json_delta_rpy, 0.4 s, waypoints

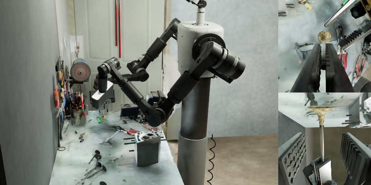R 541 46 179, -5 92 -40, -100 -4 3, 38. L 544 98 216, 3 -49 -87, -60 -71 38, 5. Camera 521 1776 909, -10 -93 -34, -99 10 0

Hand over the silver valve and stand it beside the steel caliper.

{"right": {"position": {"x": 11.6, "y": -137.3, "z": 95.6}, "rotation": {"roll": 0.3, "pitch": 0.1, "yaw": -0.2}}, "left": {"position": {"x": -0.1, "y": -0.2, "z": 0.3}, "rotation": {"roll": 0.1, "pitch": 0.0, "yaw": 0.1}, "grip": 0.00}}
